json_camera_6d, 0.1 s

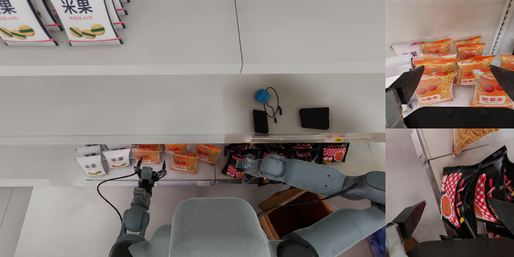R 238 203 1240, -25 18 95, 25 -94 24, 100. L -180 137 1153, 12 -71 69, 99 13 -4, 101. Camera 1323, -1 -45 -89
{"right": {"position": [0.238, 0.203, 1.240], "rotation": [-0.936, -0.298, -0.186, 0.250, -0.937, 0.242], "gripper": 0.100}, "left": {"position": [-0.180, 0.137, 1.153], "rotation": [0.063, -0.687, -0.724, 0.991, 0.132, -0.038], "gripper": 0.101}}

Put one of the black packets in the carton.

{"right": {"position": [0.249, 0.204, 1.262], "rotation": [-0.926, -0.338, -0.168, 0.285, -0.917, 0.278], "gripper": 0.087}, "left": {"position": [-0.180, 0.137, 1.153], "rotation": [0.063, -0.687, -0.724, 0.991, 0.132, -0.038], "gripper": 0.101}}
